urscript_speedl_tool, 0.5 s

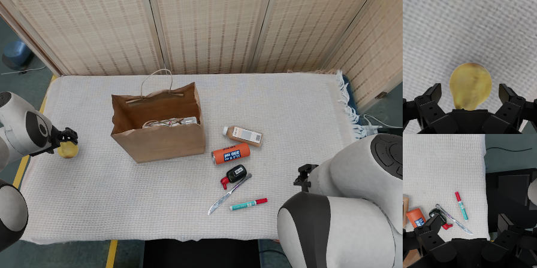R 241 591 94, 0 100 -1, -9 -1 -100, 85. L -550 837 346, -1 100 0, -91 -1 -41, 85. Camera 908, -1 90 43, 100 1 0

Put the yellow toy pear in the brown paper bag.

speedl(in_tool([0.000, 0.000, 0.000, 0.00, 0.00, 0.00]), a=5) # right
rq_move(0) # right
speedl(in_tool([0.006, 0.000, 0.026, 0.00, 0.00, 0.00]), a=5) # left
rq_move(0) # left
